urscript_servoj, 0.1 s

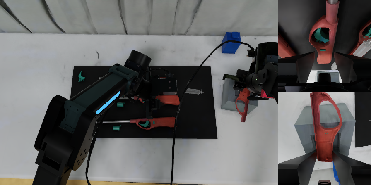R joints -5 122 84 -32 3 8, 470 -305 97, 33 -8 -94, 24 97 0, 30. L joints -25 147 105 -29 31 58, 446 -49 22, 3 -59 -81, 100 4 1, 38. Camera 140 -6 853, 36 4 -93, 4 -100 -2
servoj([-0.0956, 2.1247, 1.4746, -0.5664, 0.0481, 0.1369]) # right
rq_move(163) # right
servoj([-0.4277, 2.5699, 1.8258, -0.5057, 0.5496, 1.0182]) # left
rq_move(140) # left

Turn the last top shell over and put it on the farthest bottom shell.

servoj([-0.0800, 2.0870, 1.4972, -0.6155, 0.0457, 0.1647]) # right
rq_move(196) # right
servoj([-0.4214, 2.5269, 1.8278, -0.5499, 0.5513, 1.0057]) # left
rq_move(142) # left
